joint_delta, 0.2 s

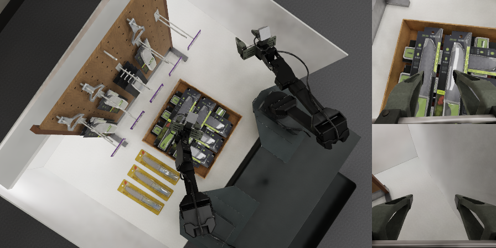R joints -29 -37 60 3 10 3, 288 -433 272, 75 -35 -56, -48 -87 -9, 69. L joints -41 11 35 -51 19 81, 290 -22 133, 21 -53 -83, -96 -25 -8, 53. Camera 251 54 1436, 3 -4 -100, -82 -57 0

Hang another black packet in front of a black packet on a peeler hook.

R500500500500500500501 L497537487464557561501
